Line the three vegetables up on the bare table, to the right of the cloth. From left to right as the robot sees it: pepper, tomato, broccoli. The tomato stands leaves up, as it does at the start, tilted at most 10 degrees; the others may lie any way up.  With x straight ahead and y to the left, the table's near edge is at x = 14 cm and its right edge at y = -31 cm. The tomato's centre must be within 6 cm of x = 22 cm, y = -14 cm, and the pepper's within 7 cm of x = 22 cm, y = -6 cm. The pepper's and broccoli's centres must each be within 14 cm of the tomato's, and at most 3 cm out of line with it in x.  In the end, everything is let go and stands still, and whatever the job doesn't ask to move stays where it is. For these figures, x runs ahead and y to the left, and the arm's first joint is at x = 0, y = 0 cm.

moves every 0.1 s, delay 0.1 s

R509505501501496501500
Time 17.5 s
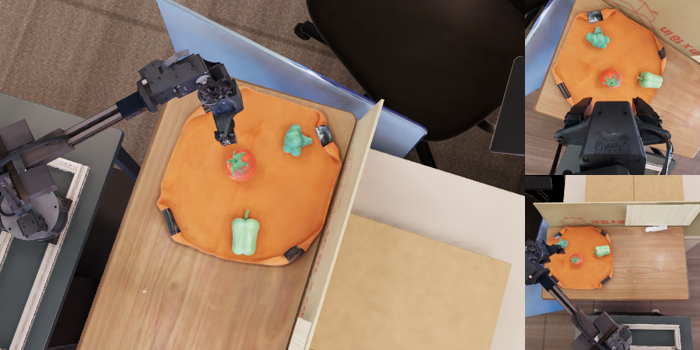C579 R487775324521596479488524596052

R516508499501493502500
R528517501503484504500
R537522499504476506500
R540527497504473509500
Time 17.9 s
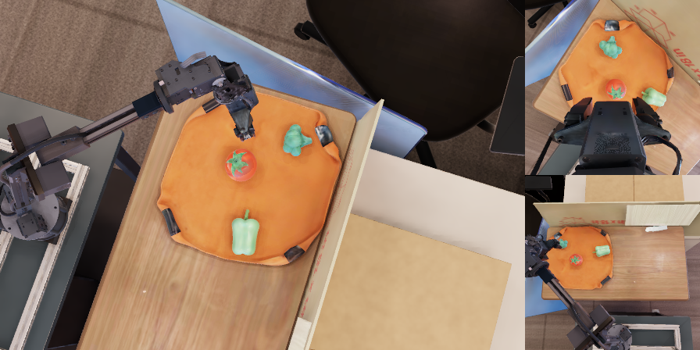C579 R496780327520597490459518590052

R540530496504471511500
R537535496502472511500
R534540495500473512500
R524542495499479510500
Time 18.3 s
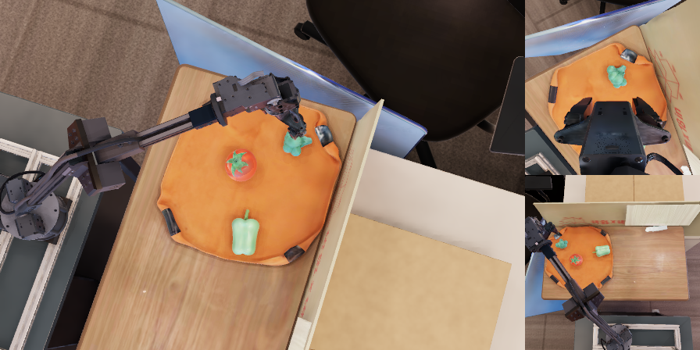C579 R511790328510599502421507561052

R514542495499487508500
R505530495499495505500
R501518495
R499507495
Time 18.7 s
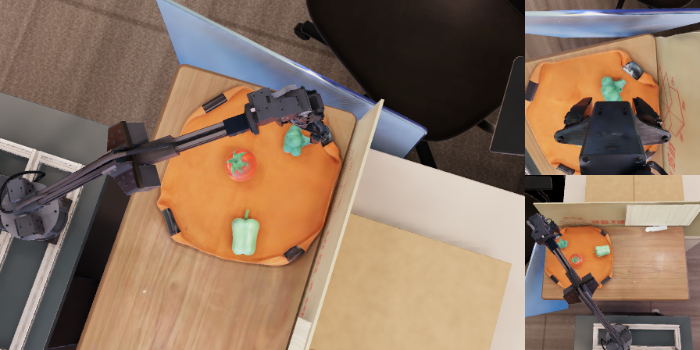C579 R515804329503600503413501550052

R498500494
R500495495
R500495495
R499497495
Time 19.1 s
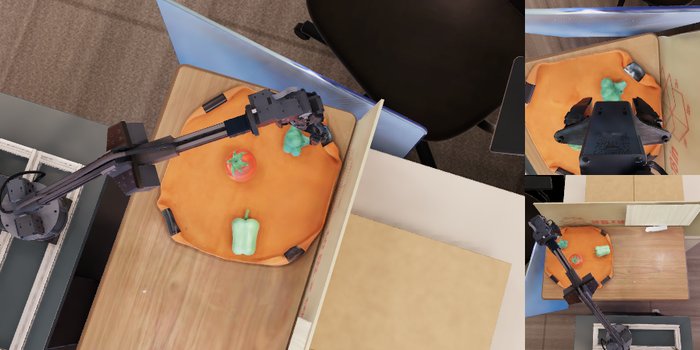C579 R515805328503600503413501550052

R499497495
R499496495
R499496495
R500496495
R499496495
R499496495
R499496495
R499496495
R500496495
R499496495
R499496495
R499496495
R499496495
R499496495
R499496495
R500496495
R500498496
R500499497
R500498497
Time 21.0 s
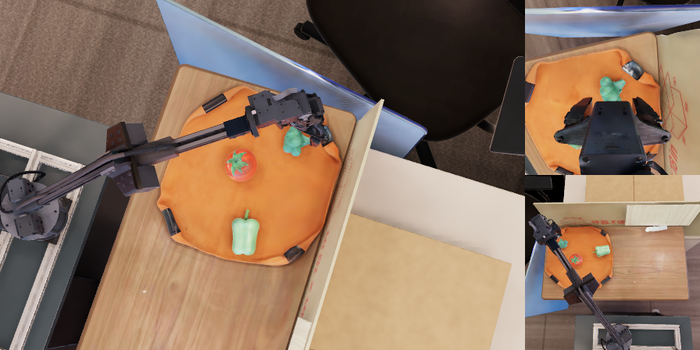C579 R515805328503600503414501550052

R499499498
R498505495
R497512491
R497519492
R499525494
R499524496
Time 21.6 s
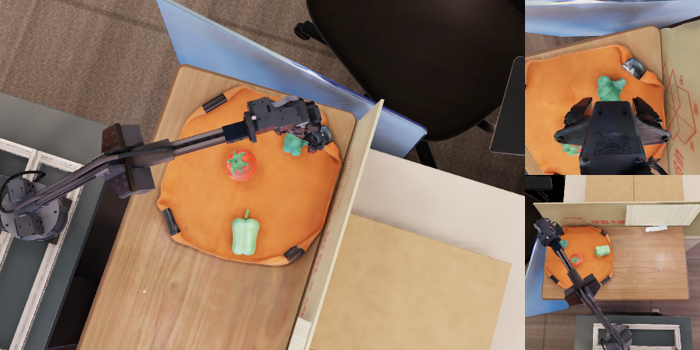C579 R514812326504600503414502551052

R499522498
R499517498
R499512498
R498509498499500502495
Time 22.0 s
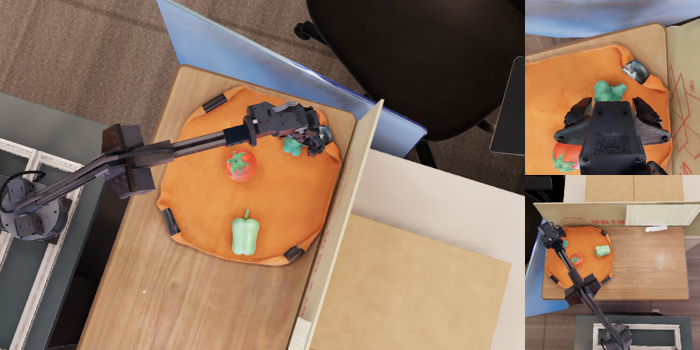C579 R514817326505600503414502551052

R498506498499500502495
R499503499499501501492
R499502499499501501492
R499503498499500501492
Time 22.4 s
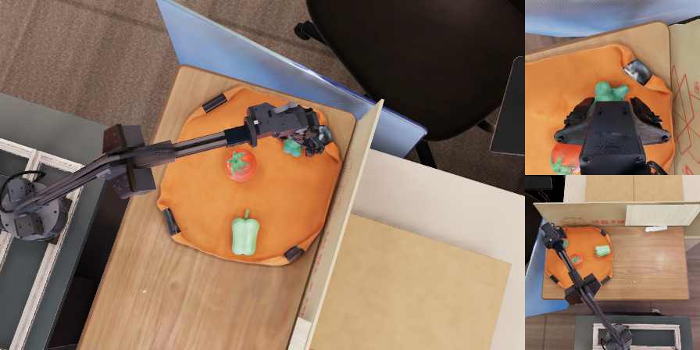C579 R514818326504600503414502551042

R499503498500500501492
R499502498500501501492
R499502498499500501492
R499502498499500501492
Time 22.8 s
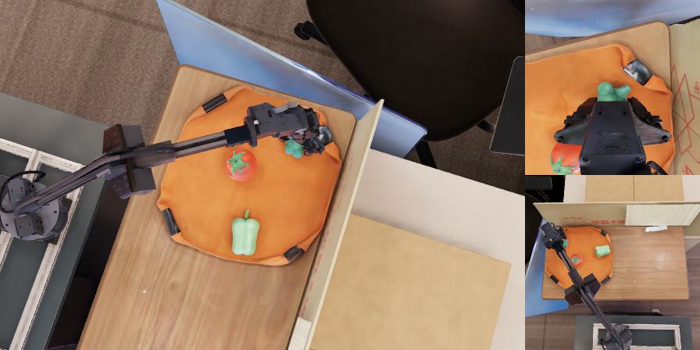C579 R514818326504600503414502551038

R499502499499501501495
R499503499499501501506
R499502498
R499503498
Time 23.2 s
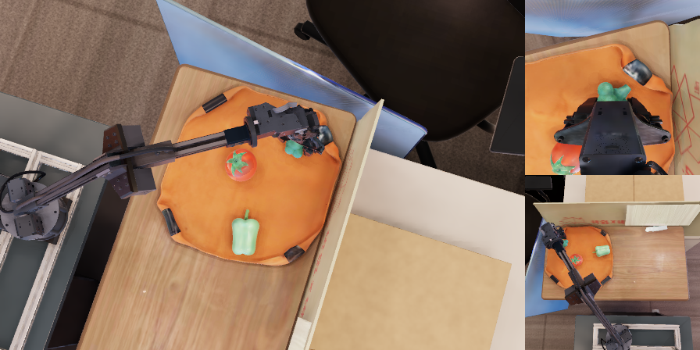C579 R514818326504600503414502551038

R499502499
R499502499
R499503499
R499503498
R499503498
R499502499
R499502498
R499503498
R499503498
R499502499
R499502499
R499503498
R499503499
R499502499
R499502498
R499503498
R499503498
R499502499
R499503499
R499503498
R499502498
R499503499
R499503499
R499492499
R499482499
R494468491
R490456485
R477460466
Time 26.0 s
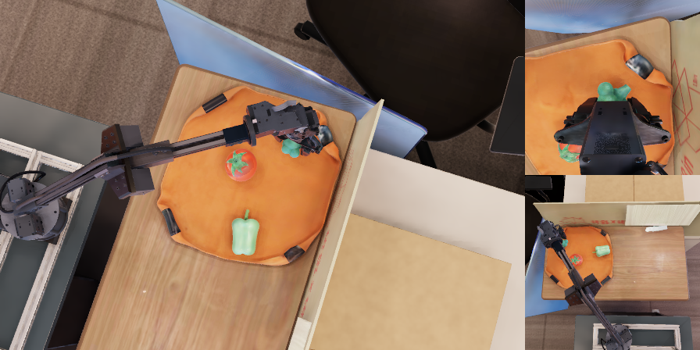C579 R512809324502600502414501551038

R466469450
R459481441
R459486437500502498500
R458490438500502498500
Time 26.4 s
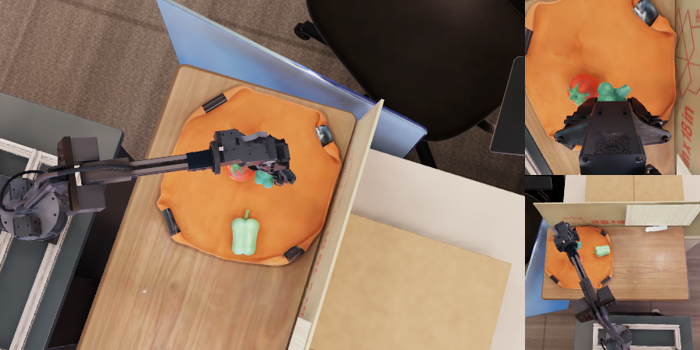C579 R497803304501600502413500549038

R457492438500503499500
R457493439500504499500
R457494439500504498500
R456495439500504499500
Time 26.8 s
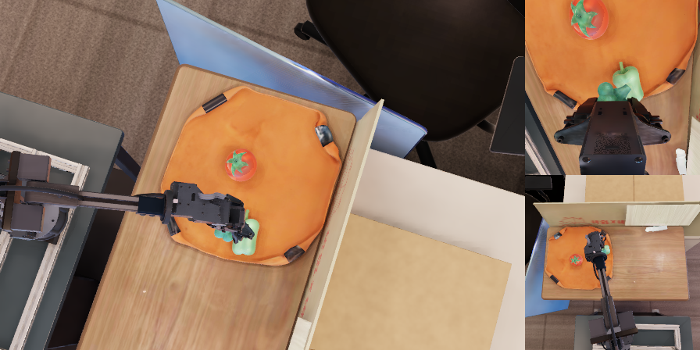C579 R480802282502600502412500548038

R456496439500505499500
R456497438500505499500
R455497438499505499500
R453498438499506500500
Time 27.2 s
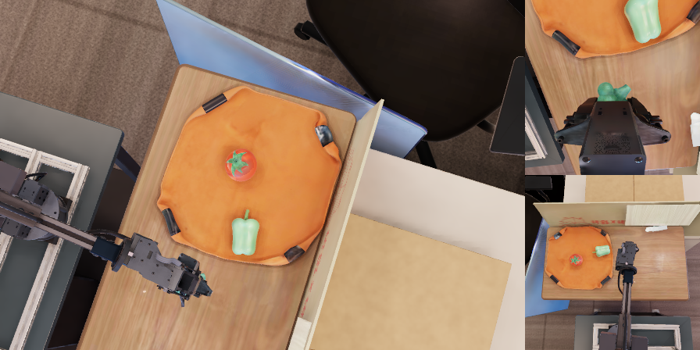C579 R464801259503600503411501547038

R452499440500506500500
R452502440500506500500
R451505439500506501500
R457516447500506501500
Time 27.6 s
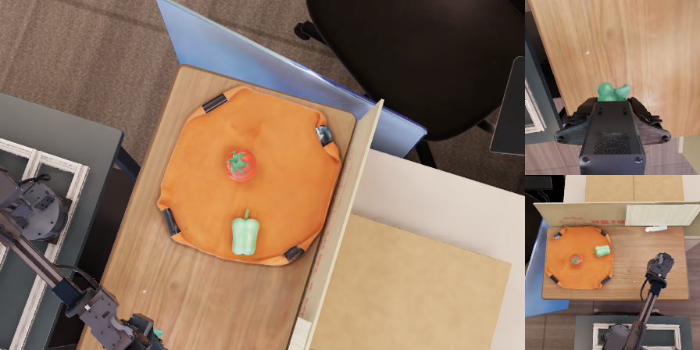C579 R447801237503600502412501547038

R463527455500505500500
R477534474501504501500
R488537488502504501500
R494530497
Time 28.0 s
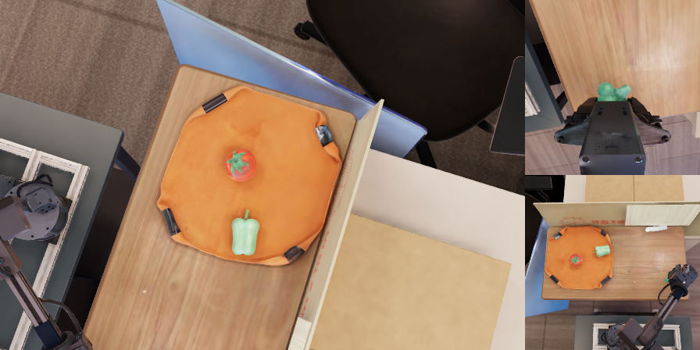C579 R438812223505600499414504551038

R497523503
R498512502
R498506502
R499503502501500501514
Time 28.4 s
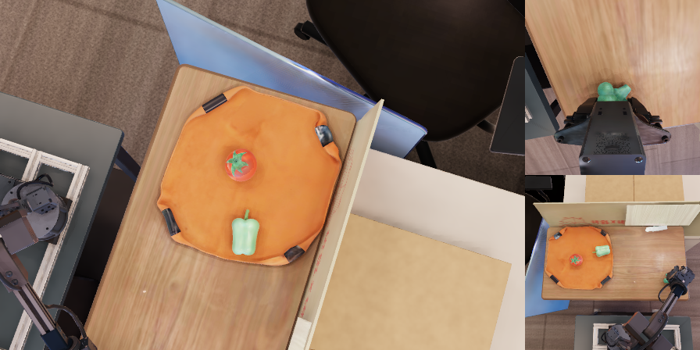C579 R438817224504600501414503551038

R499502501501500501514
R499502501501500501509
R499502501
R499502501
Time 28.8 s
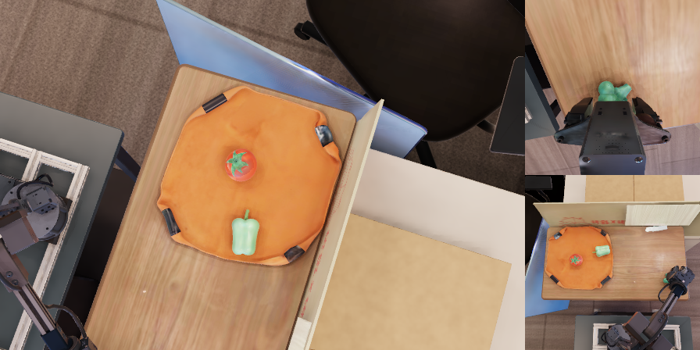C579 R438817224504600501414503551051

R499502501
R499502501
R499502501
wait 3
R499490501
R500479501
R506464505499499500500
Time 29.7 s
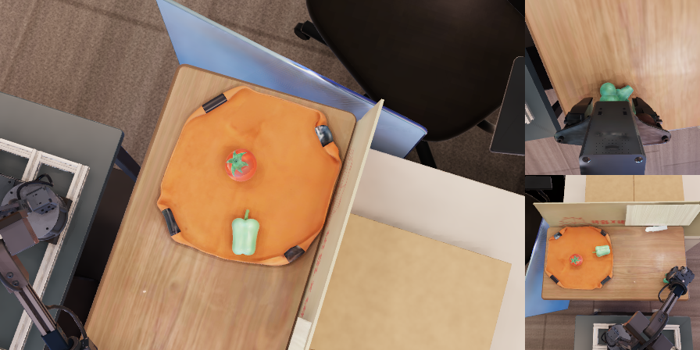C579 R437817226502600505414499551051

R512450508498497499500
R528455524497494498500
R543466539496490498500
R551480550498486499500
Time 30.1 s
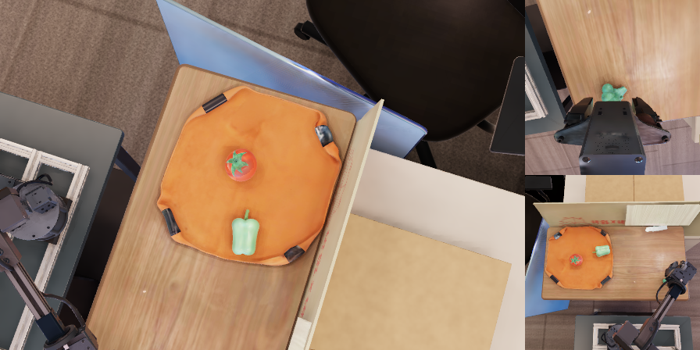C579 R445802233503600504412500548051

R554490554499484499500
R554495555499483499500
R553496555499483499500
R554497557499483500500
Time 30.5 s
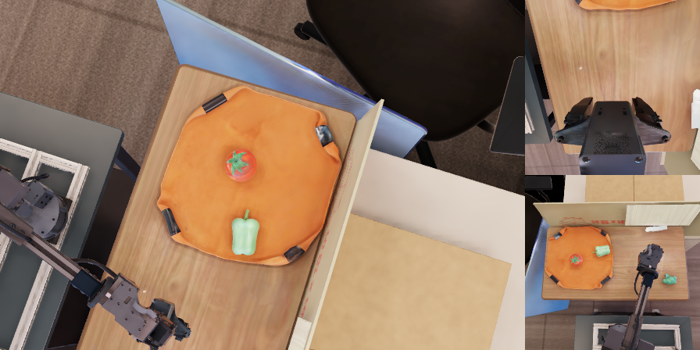C579 R465798253504600503405503532051

R553499557499484500500
R549503554500486500500
R544506550500488501500
R534511540500491501500
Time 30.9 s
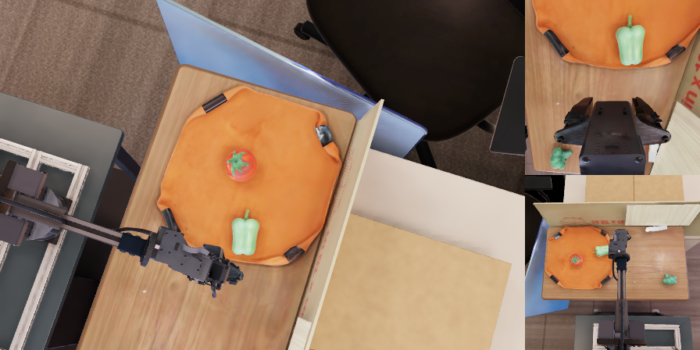C579 R484799272504600504402503517051

R527516532500493501500
R515517518499496501500
R507517507
R503509502
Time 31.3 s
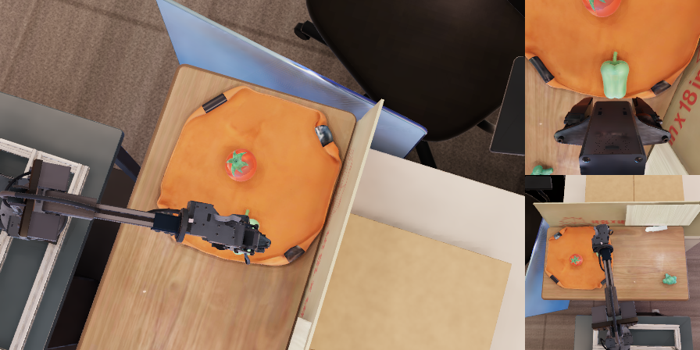C579 R490805280502600504401502511051

R500502501
hold
hold
R501505505
R502510511
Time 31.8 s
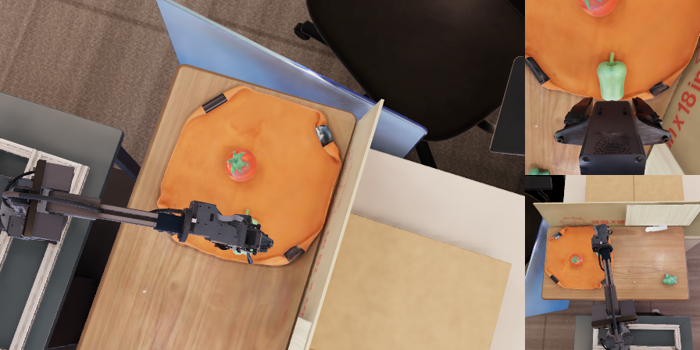C579 R491806280503600504401503512051

R501519510
R500526507
R498527503
R498524501
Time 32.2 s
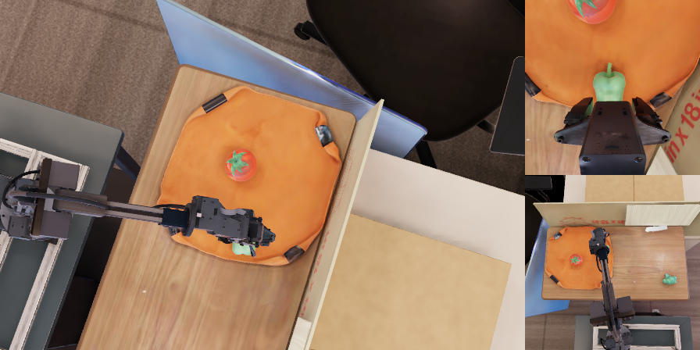C579 R492814283504600504401503511051

R498517501
R498512501
R499507500500500501495
R500503500500500500495
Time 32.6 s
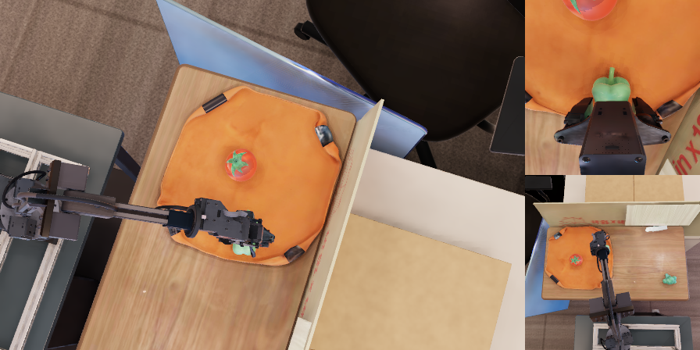C579 R491819283503600504401502511050

R499501500500500500492
R499501500500500500492
R499501500500500500492
R500500501500500500492
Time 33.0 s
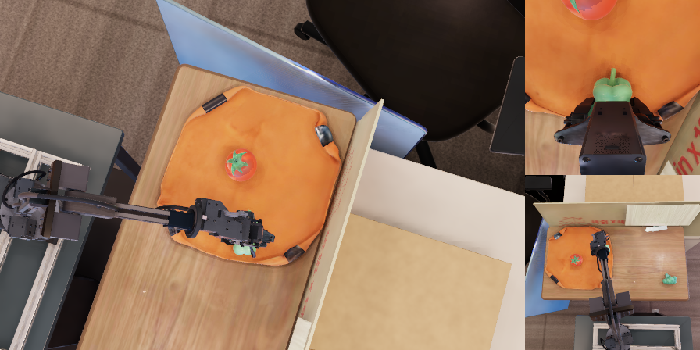C579 R491819283503600504401502511043

R499500500500500501492
R499500500500500500495
R500501500500500500506
hold
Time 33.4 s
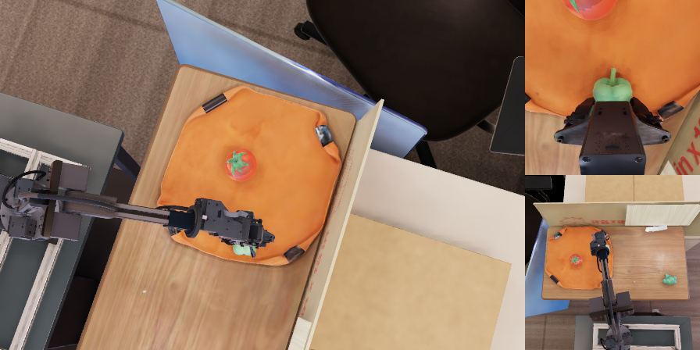C579 R491819283503600504401502511042

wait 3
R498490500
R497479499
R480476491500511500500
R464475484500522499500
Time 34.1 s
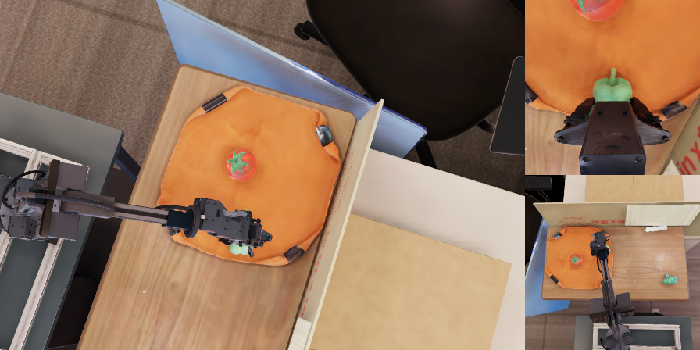C579 R489815283501600504401501516042

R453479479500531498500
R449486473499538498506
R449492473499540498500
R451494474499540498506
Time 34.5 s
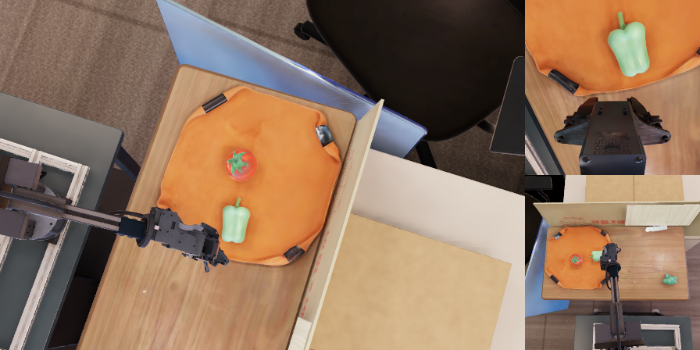C579 R469811275501600502421499561036

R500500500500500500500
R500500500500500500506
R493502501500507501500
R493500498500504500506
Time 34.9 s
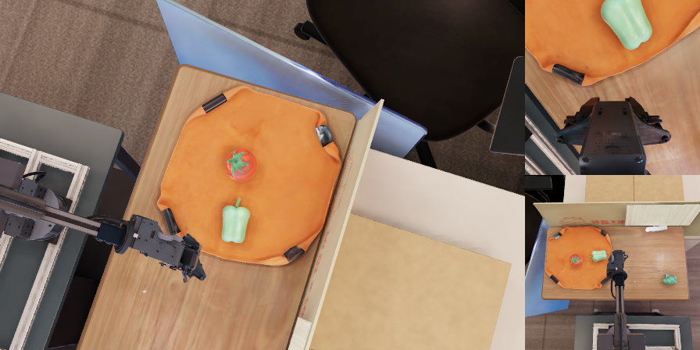C579 R464812274500600502430498571032

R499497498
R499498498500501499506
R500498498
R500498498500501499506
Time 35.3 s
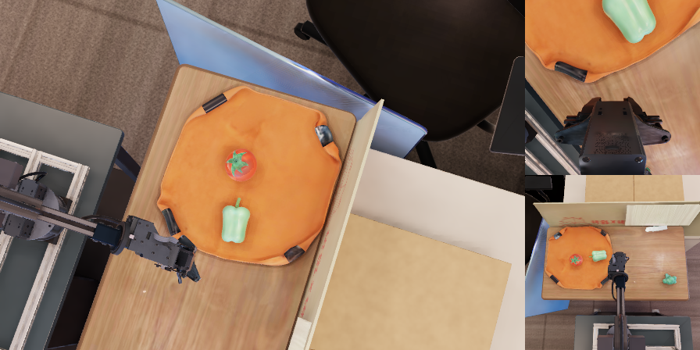C579 R464812273500600502430499571027

R499498499
R499498499500501500506
R500498499
R499499499500501499506
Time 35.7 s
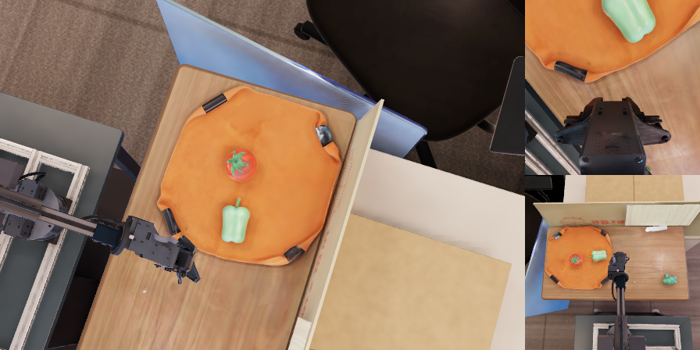C579 R464812273500600502430499571023

R500498499
R500498499500501499506
R500498499
R499498499500501500506
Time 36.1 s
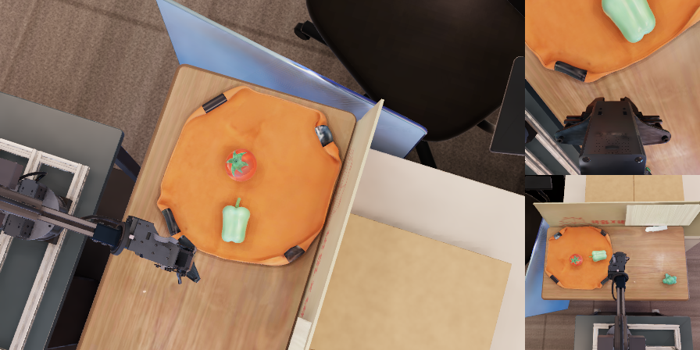C579 R464812273500600502430499571019

R500498499
R500498499500501499506
R500498499
R500498499500501499506
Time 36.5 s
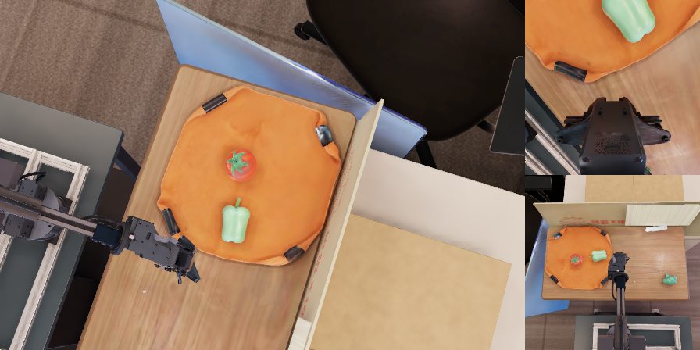C579 R464812273500600502430499571015

R500498499
R500498499500501499506
R499498499
R499498499500501500506
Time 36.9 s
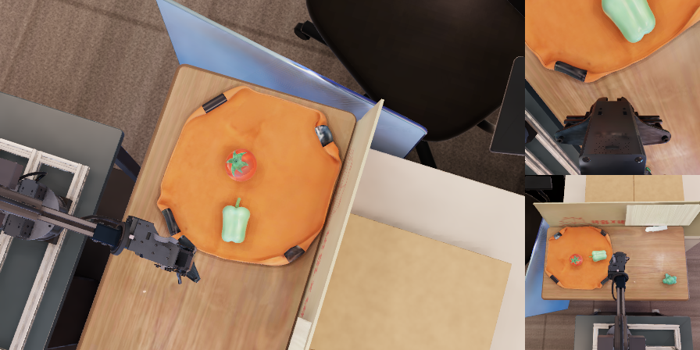C579 R464811273501600502430499572011

hold
R500499499500500500506
hold
R500499499500500499506
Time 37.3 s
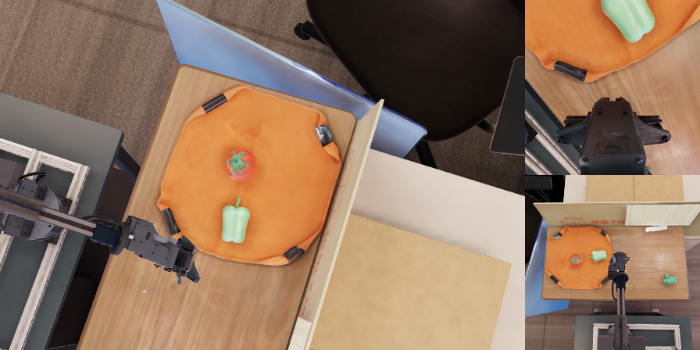C579 R464811273501600502430499572006

hold
R500499499500501500506
hold
R499499499500500500506
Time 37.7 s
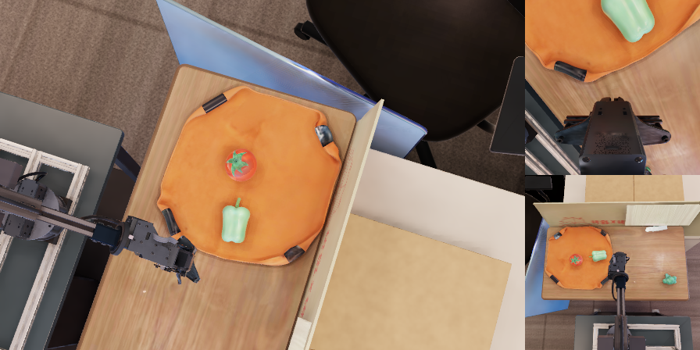C579 R464811273501600502430499572002

hold
R500499499500500499506
hold
hold
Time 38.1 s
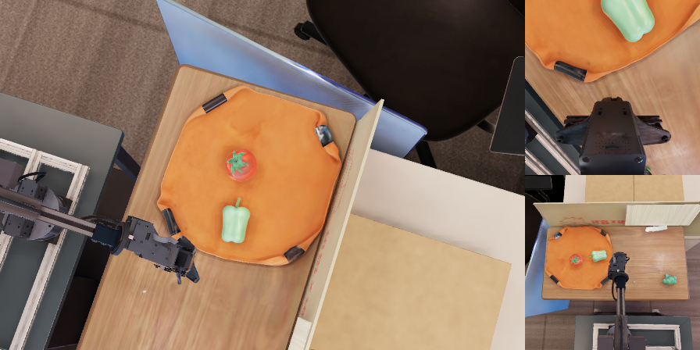C579 R464811273501600502431499572000

hold
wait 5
R501490501500496500540
R503479503500492500540
R518471511499483499539
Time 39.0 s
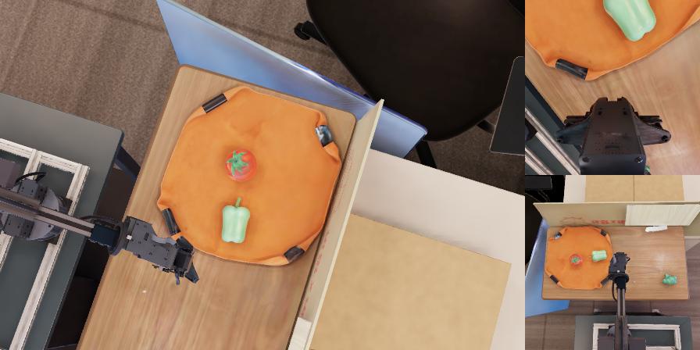C579 R463809273499600503428497569031

R534468518499474497520
R545481528499467497508
R549497533500465498500
R541512529500473501500
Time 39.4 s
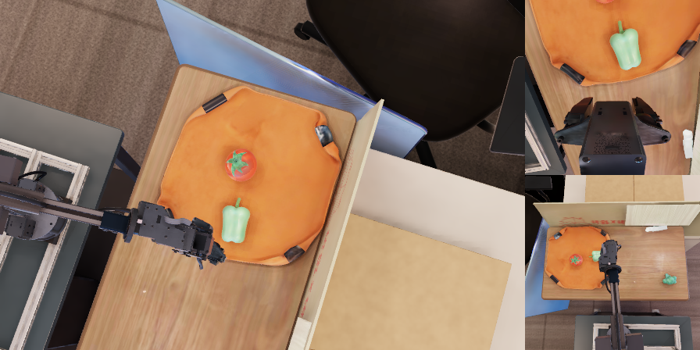C579 R478799281505600503406504535051

R531521524500481502500
R517522514500489502500
R507519506500496501500
R503511502
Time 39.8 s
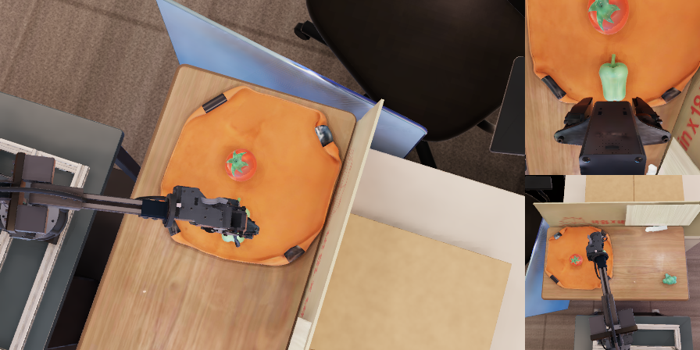C579 R486806286503600504402503519051

R501505501
R501502501
R501502501
R501502501
R501502501
R501502501
R501502501
R501502501
R501502501
R501501502
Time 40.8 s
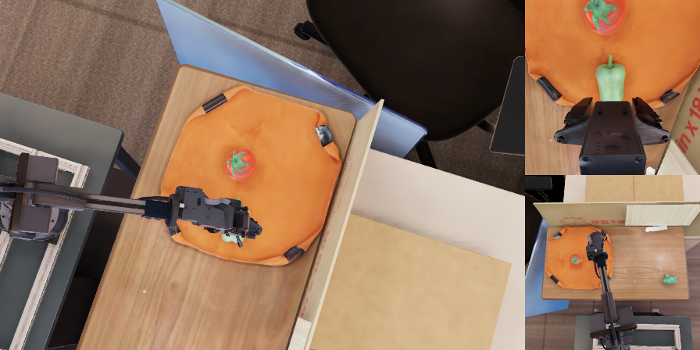C579 R486806286503600504402502519051

hold
hold
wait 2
R501506503499501500500
R500512506
